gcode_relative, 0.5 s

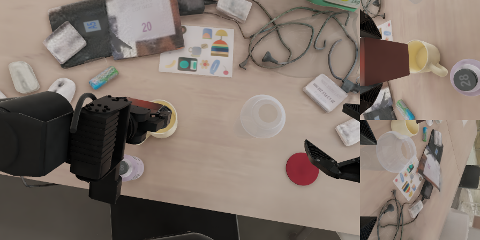R 279 -344 217, 68 52 -51, 61 -79 0, 108. L 326 18 212, 38 -18 -91, 30 95 -6, 76. Camera 194 -47 807, 17 -1 -99, -6 -100 0

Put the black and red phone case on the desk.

T1 G91 G1 X-43.5 Y41.5 Z13.2 A0.9 B-1.0 C6.9 S108.0
T2 G91 G1 X46.7 Y76.3 Z39.6 A-11.4 B19.8 C15.8 S61.3
